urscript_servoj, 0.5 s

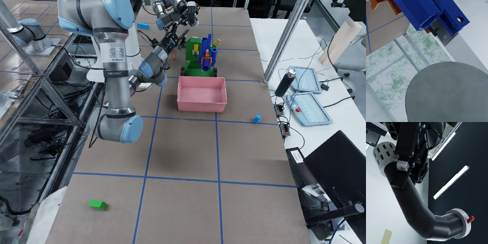R joints 18 -82 117 26 61 -115, 371 -176 502, 58 72 37, -55 2 84, 56. L joints -27 -124 -106 -169 -85 200, 418 -48 462, 41 -91 -3, 73 31 61, 36. Camera 420 -1132 1012, -3 57 -82, 100 5 0
servoj([0.3119, -1.4259, 2.0342, 0.4559, 1.0711, -2.0017]) # right
rq_move(92) # right
servoj([-0.4771, -2.1718, -1.8487, -2.9503, -1.4820, 3.4830]) # left
rq_move(149) # left

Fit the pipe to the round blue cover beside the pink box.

servoj([0.4632, -1.2128, 1.9303, 0.0674, 1.3416, -2.3669]) # right
rq_move(94) # right
rq_move(254) # left
